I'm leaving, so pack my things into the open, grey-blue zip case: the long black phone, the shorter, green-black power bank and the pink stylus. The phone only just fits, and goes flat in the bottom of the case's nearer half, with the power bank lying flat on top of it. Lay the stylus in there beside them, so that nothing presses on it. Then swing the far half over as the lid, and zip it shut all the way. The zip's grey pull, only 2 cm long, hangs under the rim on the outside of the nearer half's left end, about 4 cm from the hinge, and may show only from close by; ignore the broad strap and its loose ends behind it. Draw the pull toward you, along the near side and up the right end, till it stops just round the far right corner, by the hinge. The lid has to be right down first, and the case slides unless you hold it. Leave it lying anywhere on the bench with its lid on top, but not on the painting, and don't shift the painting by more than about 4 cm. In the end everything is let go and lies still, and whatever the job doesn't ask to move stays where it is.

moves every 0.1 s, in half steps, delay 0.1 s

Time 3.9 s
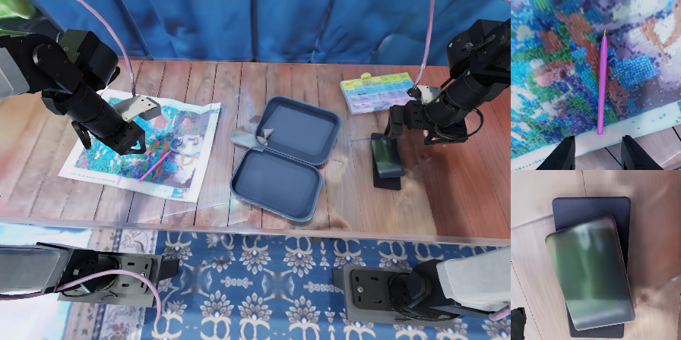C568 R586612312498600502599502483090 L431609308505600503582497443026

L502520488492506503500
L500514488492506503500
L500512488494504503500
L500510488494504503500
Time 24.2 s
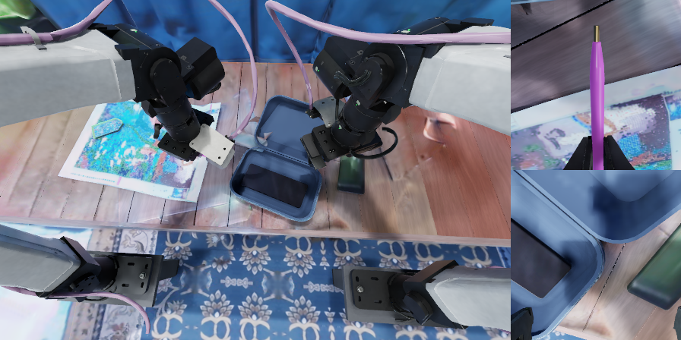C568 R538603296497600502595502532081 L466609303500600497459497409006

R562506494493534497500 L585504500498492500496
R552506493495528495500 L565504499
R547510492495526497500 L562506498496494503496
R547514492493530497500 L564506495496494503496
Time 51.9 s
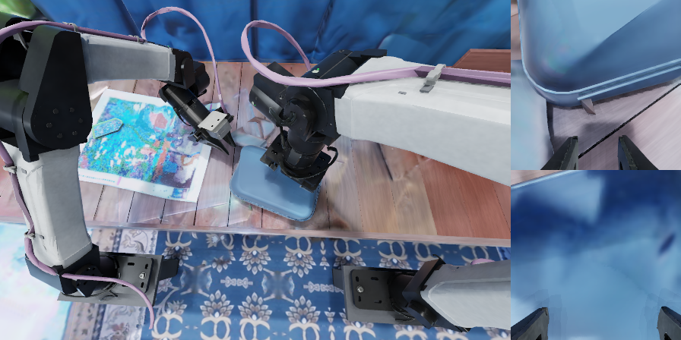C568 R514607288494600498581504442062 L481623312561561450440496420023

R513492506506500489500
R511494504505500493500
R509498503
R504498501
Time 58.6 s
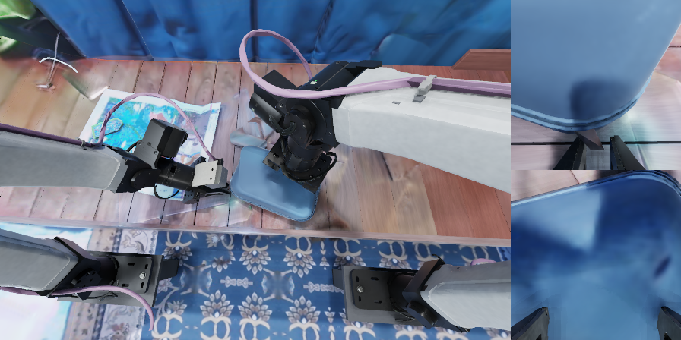C568 R516610290498600503583503444062 L481627286579561489494490401013

R502526502495500497500 L507482515514490498500
R504526501495500497500 L505482519516492497500
R504526501495500497500 L506482525516494497500
R502526500495500497500 L505482528516494497500
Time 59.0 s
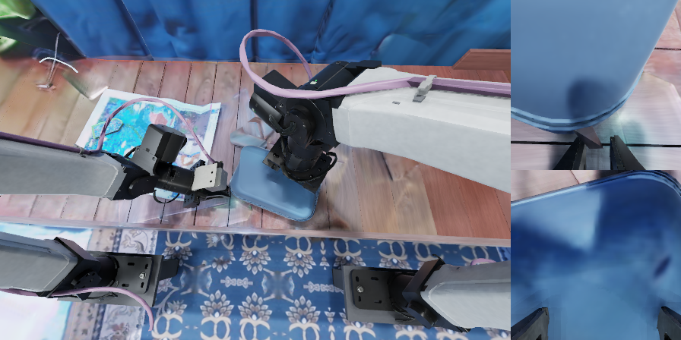C568 R516610290498600503583503444062 L482627284579561490497489401013

R502526500495500497500 L507480529518494497500
R504526501495500497500 L505482528518496497500
R504526501495500497500 L505482528518496497500
R502526500495500497500 L504482526516496497500
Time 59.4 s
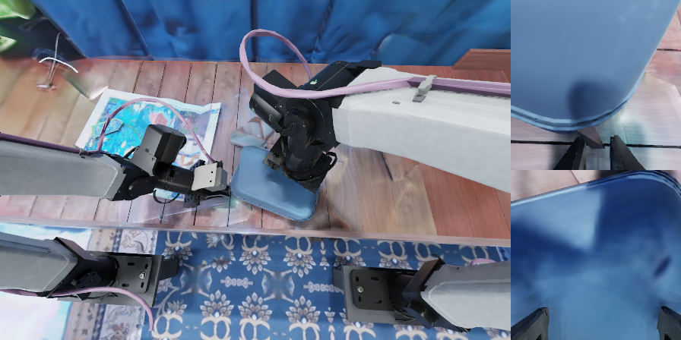C568 R516610290498600503583503444062 L482627285579560492497490401013

R504526499495500497500 L503488520512496500500
R504526501495500497500 L502494512508498499500
R504526501495500497500 L502496510
R504526499495500497500 L503496506
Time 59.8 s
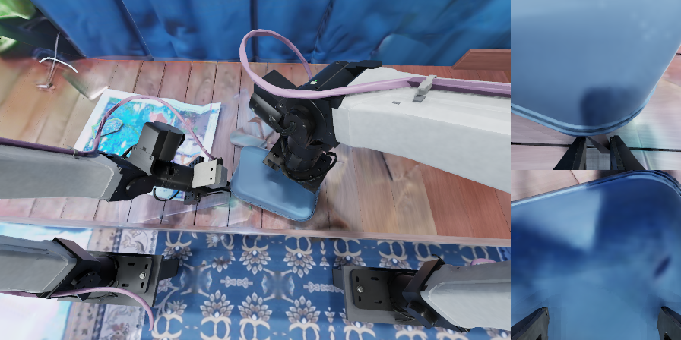C568 R516610290498600503583503444062 L482625287580560496499495400013

R504526499495500497500
R504526499495500497500
R504526501495500497500
R502532502495500497500 L502496502500492500500
R502538500495500497500 L504494501502482498500
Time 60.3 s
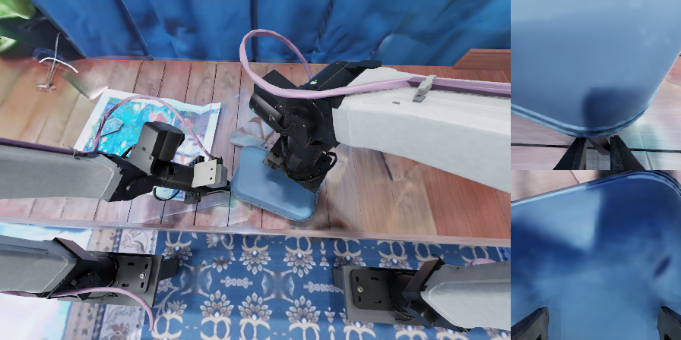C568 R516610290498600503583503444062 L482625288580560497499496400013

R502542500495500497500 L504494497500476498500
R504548501495500497500 L504494497500476498500
R504548499495500497500 L504496499498474498500
R504548499495500497500 L504496497497474496500
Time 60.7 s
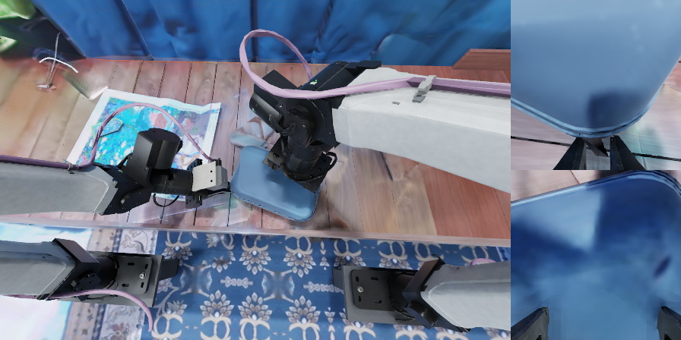C568 R516610290498600503583503444062 L483625287580560506509497400013

R504548499495500497500 L503496495497472496500
R504548499495500497500 L503494495497472496500
R504548499495500497500 L503494495497468496500
R504548499495500497500 L504494497497464494500
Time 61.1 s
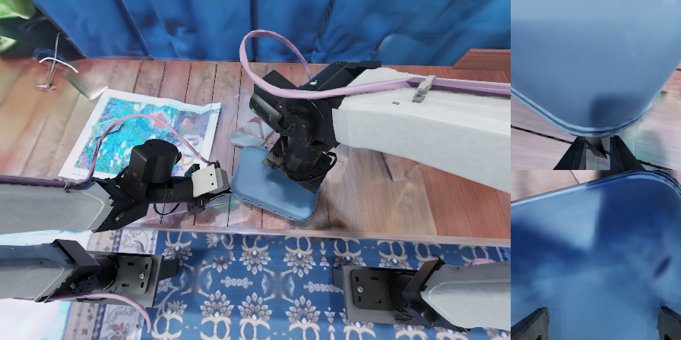C568 R516610290498600503583503444062 L483625286578560516522498402013

R504548499495500497500 L504494497499458494500
R504548501495500497500 L502494500499454494500
R502548500495500497500 L500496502499454496500
R502548500495500497500 L499498504500454498500
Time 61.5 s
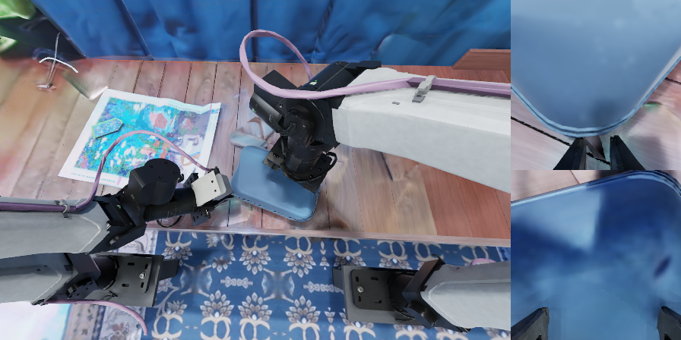C568 R516610290498600503583503444062 L484624283576559528537498407013

R504548501495500497500 L503498508500456498500
R504548501495500497500 L508494509500456498500
R504548499495500497500 L506494509502456498500
R504548499495500497500 L505494507501456496500
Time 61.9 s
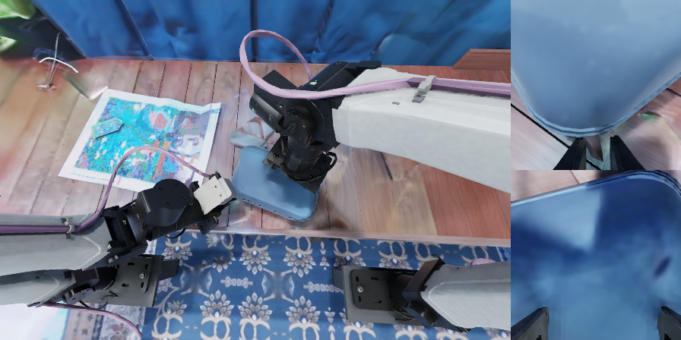C568 R516610290498600503583503444062 L486624282569559541553498415013

R504548501495500497500 L507494507501458496500
R504548499495500497500 L507496505502458498500
R502548502495500497500 L507502505502454500500
R504548501495500497500 L505506503502450502500
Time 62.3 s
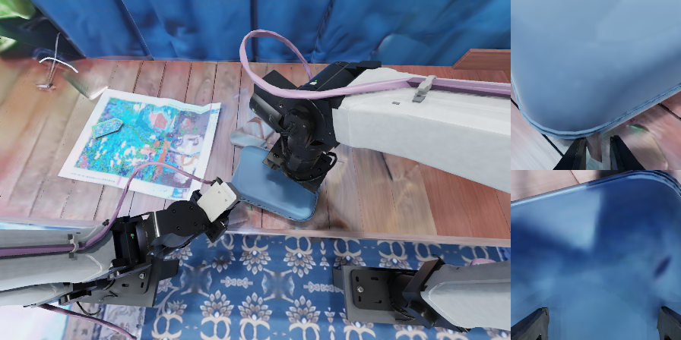C568 R516610290498600503583503444062 L489623280563557552565498424013

R502548500495500497500 L505510503500454502500
R502548500495500497500 L506510501499460504500
R504548499495500497500 L507510503499466504500
R502548500495500497500 L508512501499472506500
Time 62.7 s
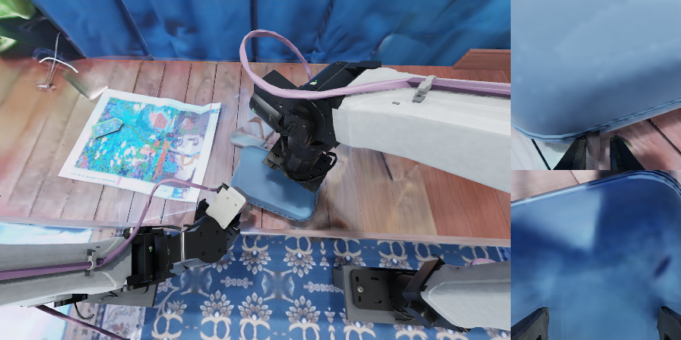C568 R516610290498600503583503444062 L493623279554557562577497436013

R502548500495500497500 L510512500501474508500
R502548500493500497500 L512512498501476508500
R502548500493500497500 L517512495501478508500
R502548500493500497500 L515512495501480508500
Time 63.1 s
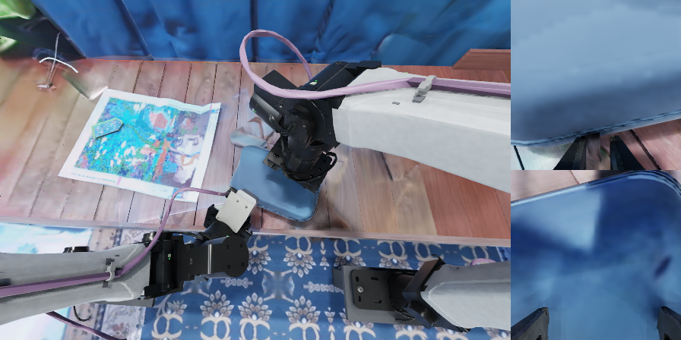C568 R516610290498600503583503444062 L497623277548557566582496444013

R502548500493500497500 L508512499503484508500
R502542500493500497500 L504512499504484510500
R502540500493500497500 L502512500504486510500
R502536500493500497500 L506512499504486510500
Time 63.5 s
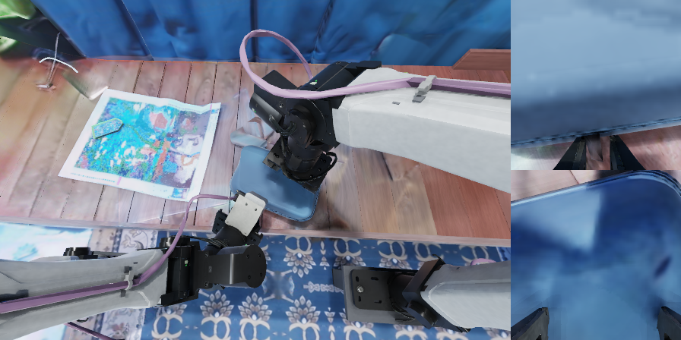C568 R516610290498600503583503444062 L501623276544558569586495449013

R502536500493500497500 L500512502504490510500
R502532500493500497500 L498512502504490510500
R502528500493500497500 L500510502504490510500
R502524500493500497500 L502510500506492509500
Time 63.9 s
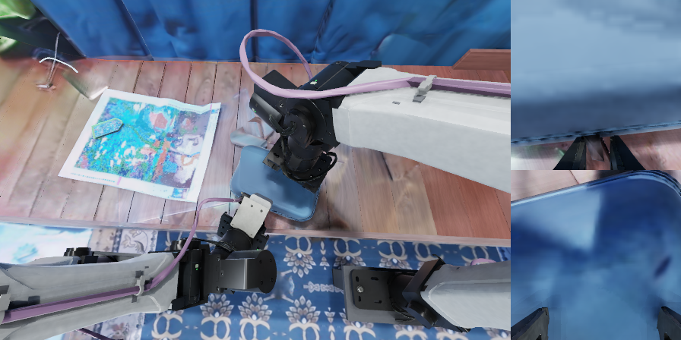C568 R516610290498600503583503444062 L503623276542558570587495452013

R502526500493500497500 L500510500505494507500
R502526500495500497500 L496510499505496507500
R502526500 L494510501505496507500
R502526500495500497500 L494510501505496507500
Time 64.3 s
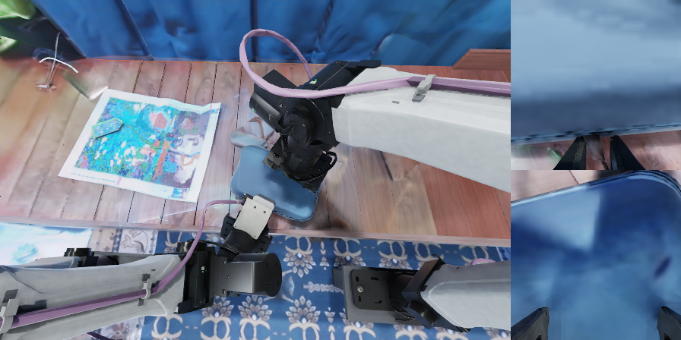C568 R516610290498600503583503444062 L504623275541558570588495453013

R502526500495500497500 L494510503505496507500
R502526500495500497500 L494510503506496509500
R502526500495500497500 L494510503506498509500
R502526500495500497500 L492510501506498509500
